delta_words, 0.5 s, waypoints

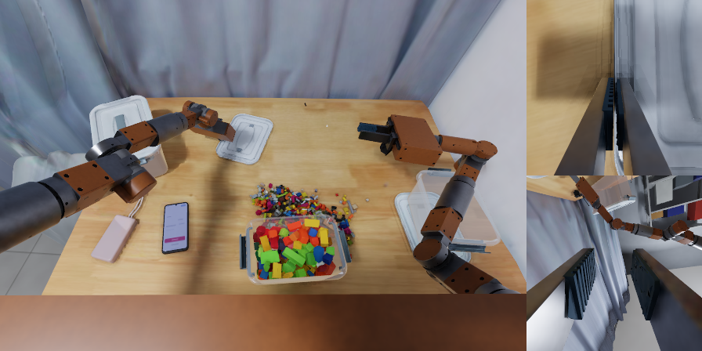R 261 475 465, -97 0 22, -22 -25 -94, 29. L -173 744 695, 15 89 44, 95 0 -32, 2. Base. Camera 764, 0 83 57, 100 0 0

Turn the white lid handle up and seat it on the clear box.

R left 2 down 4 away 6 tipnear 8 tipleft 2 open 7 L right 8 up 30 away 5 tipaway 2 close 2 B500500500
